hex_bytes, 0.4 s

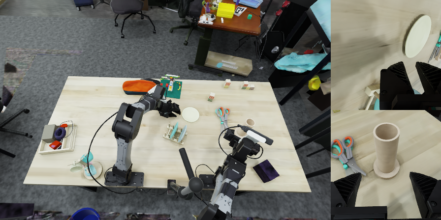R 442 886 392, 48 43 76, 84 0 -54, 93. L 87 948 566, 68 72 11, 71 -69 13, 25. Camera 1004, 2 85 53, 100 -2 0

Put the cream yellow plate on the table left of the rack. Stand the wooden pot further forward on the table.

8008008008008008000008088038057F7810802BF6
